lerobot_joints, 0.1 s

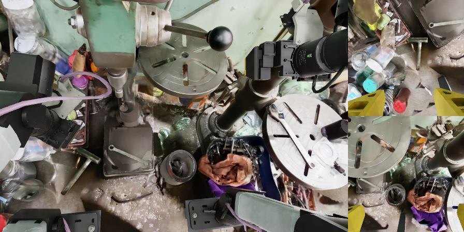R joints -12 76 98 -84 -5 -11, 271 -263 699, 47 -1 -88, 1 -100 2, 94. L joints -6 65 47 -54 -4 27, 233 207 501, 31 4 -95, -51 -84 -20, 49. Camera 21 39 1013, 41 -21 -89, -10 -98 19
{"right_j1.pos": -11.7, "right_j2.pos": 76.3, "right_j3.pos": 97.9, "right_j4.pos": -83.9, "right_j5.pos": -4.9, "right_j6.pos": -11.4, "right_grip.pos": 100, "left_j1.pos": -5.7, "left_j2.pos": 65.3, "left_j3.pos": 47.1, "left_j4.pos": -54.1, "left_j5.pos": -4.1, "left_j6.pos": 27.1, "left_grip.pos": 52}

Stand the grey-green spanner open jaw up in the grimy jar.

{"right_j1.pos": -11.7, "right_j2.pos": 76.3, "right_j3.pos": 97.9, "right_j4.pos": -83.9, "right_j5.pos": -4.9, "right_j6.pos": -11.4, "right_grip.pos": 100, "left_j1.pos": -10.3, "left_j2.pos": 64.5, "left_j3.pos": 39.1, "left_j4.pos": -46.4, "left_j5.pos": -7.3, "left_j6.pos": 29.7, "left_grip.pos": 51}
